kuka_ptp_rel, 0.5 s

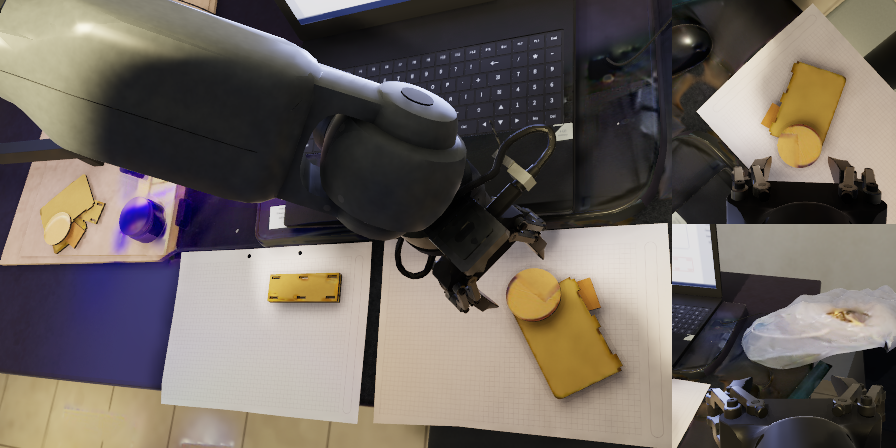R joints 44 -62 -106 138 40 -21 -18, 296 -342 177, 78 20 -59, 25 -97 1, 89. L joints 142 84 -76 -105 -44 35 29, 300 -22 51, -5 -7 -100, -77 63 0, 66. Camera 150 -208 716, 26 50 -83, 15 -87 -48

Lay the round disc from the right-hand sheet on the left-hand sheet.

L: PTP_REL {A1 3.05, A2 2.80, A3 1.55, A4 3.54, A5 1.83, A6 -2.24, A7 0.48}
L: GRIP(66.4)
